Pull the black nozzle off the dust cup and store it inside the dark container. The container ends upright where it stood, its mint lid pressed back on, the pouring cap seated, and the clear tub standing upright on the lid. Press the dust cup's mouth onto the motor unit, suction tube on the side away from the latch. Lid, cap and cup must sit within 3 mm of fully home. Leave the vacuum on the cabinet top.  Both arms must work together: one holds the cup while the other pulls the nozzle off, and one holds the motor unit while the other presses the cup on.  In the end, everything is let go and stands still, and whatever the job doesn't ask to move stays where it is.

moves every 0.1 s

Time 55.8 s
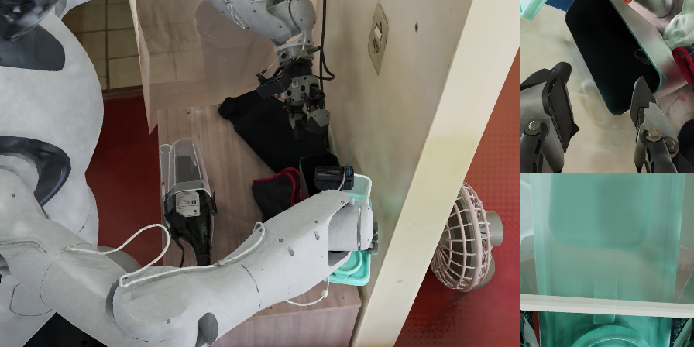C552 R541751408519586547598485488110e468676333 L527745468517553417428564526041e444686541

L494501510483491506500
Re500495501 L494501510482492506500
Re500495501 L494501508482492506500
L495502510483492506500
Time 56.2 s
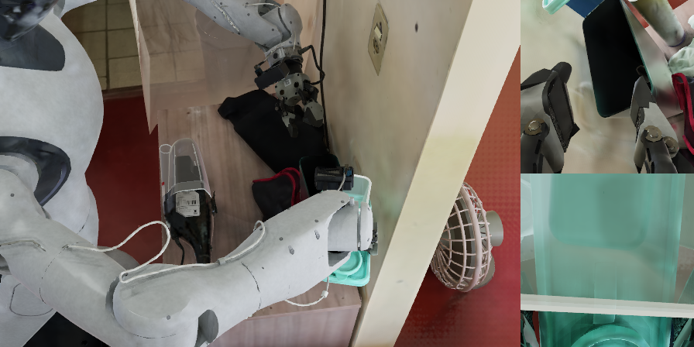C552 R540751408519587546598485488110e468676333 L525745471523535409422562504041e440693544

R500499515501497500490 L494501510482492505500
R500500529502493500490 L494502510482492505500
R498501539502490500490 L492504512486490509540
R498502539502490500490 L492504514490488511540
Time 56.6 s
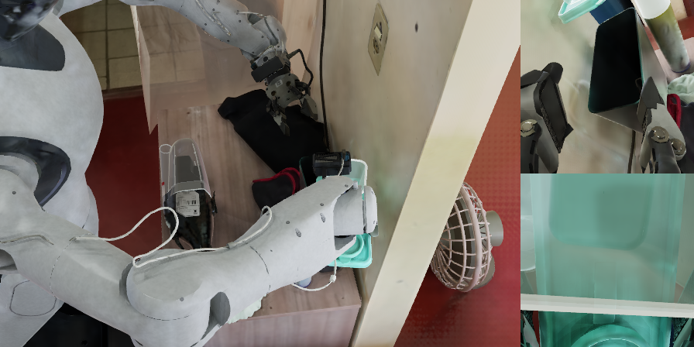C552 R541750419515585550599484497110e472676340 L523746475534515407417551478062e433699547

R498502526501494500490 L494501510494493508540
R499502526501494501490 L493502509494493508540
R499501531502492501490 L493501511492490510536
R499501526502494500490 L492503510495492508523
